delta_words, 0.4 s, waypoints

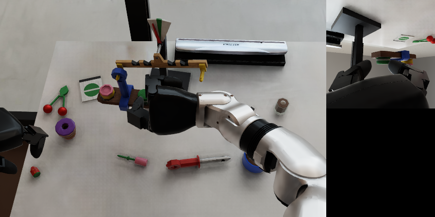R -49 602 377, -42 50 76, -87 2 -49, 30, tips -13 59 126, -14 97 123, -48 37 56. L -288 654 270, 20 94 -27, 80 0 61, 34, tips 24 64 122, 26 106 128, 51 42 48. Camera 708, -3 87 50, 100 4 0

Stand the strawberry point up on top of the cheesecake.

R right 31 up 12 near 45 tipnear 3 cw 3 tipleft 1 open 6t500501500i500499500 L right 0 open 6t500501500i500500500m500500500
